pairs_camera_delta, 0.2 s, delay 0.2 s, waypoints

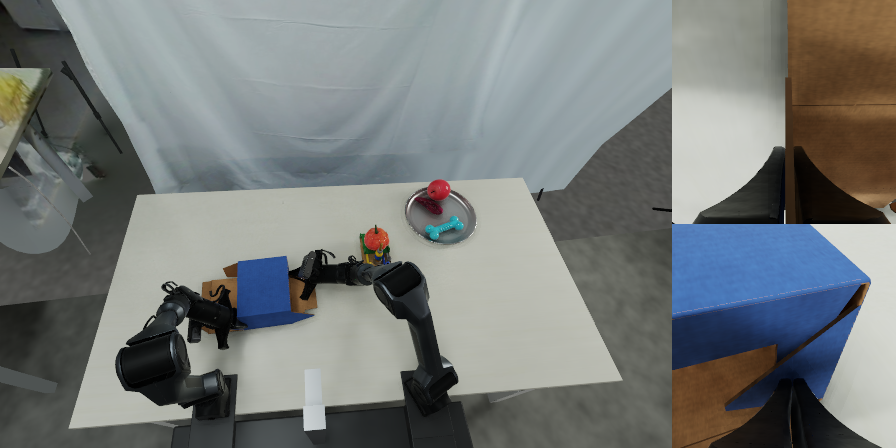R -134 158 1106, -85 8 51, 25 -80 55, 0. L -269 287 1006, 47 46 75, -15 -80 58, 3. Camera 1054, 3 -56 -83

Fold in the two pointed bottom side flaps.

R: position x=+41 y=+14 z=-32 rotation rx=+0.4 ry=-0.9 rz=-1.7 | L: position x=+1 y=+0 z=+0 rotation rx=+0.3 ry=+0.1 rz=+0.2 grip=-3
